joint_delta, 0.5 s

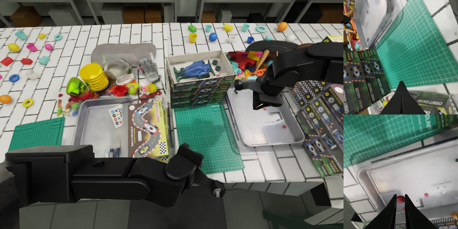R joints -72 50 102 -89 -64 32 61, 508 -272 123, -4 0 -100, 97 -22 -4, 12. L joints 28 -24 -88 120 -18 -22 -66, 341 -48 112, 55 -47 -69, -63 31 -71, 0. Torso joints 12. Base. Camera 220 23 580, 49 0 -87, 0 -100 -1

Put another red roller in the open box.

R401395486588413610570494 B500500500
